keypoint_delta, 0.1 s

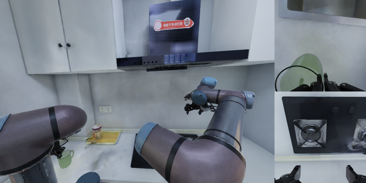R 436 318 678, 3 87 49, -99 -2 11, 88. L -638 589 603, 0 98 21, -100 0 -2, 6. Camera 731, -1 17 99, 100 5 0

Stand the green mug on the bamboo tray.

L559501591518500504506500495
